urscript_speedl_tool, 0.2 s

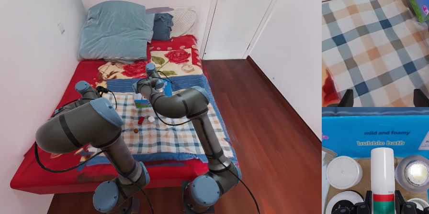R -99 849 940, -1 95 31, 100 0 3, 33. L -444 793 676, 10 95 30, 94 1 -35, 82. Camera 987, -2 76 65, 100 3 0

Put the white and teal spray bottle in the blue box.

speedl(in_tool([-0.006, 0.001, 0.016, 0.00, 0.00, 0.00]), a=5) # right
rq_move(255) # right
speedl(in_tool([0.000, 0.000, 0.000, 0.00, 0.00, 0.00]), a=5) # left
rq_move(14) # left
